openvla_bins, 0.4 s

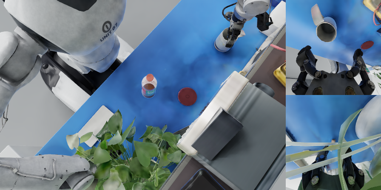R -156 315 968, 24 24 94, 66 67 -34, 31. L 367 -266 981, 0 23 97, -14 96 -23, 120. Camera 1050, 0 -23 -97

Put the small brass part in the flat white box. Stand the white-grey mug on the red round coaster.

129 130 134 128 128 128 63 145 123 157 128 120 100 255
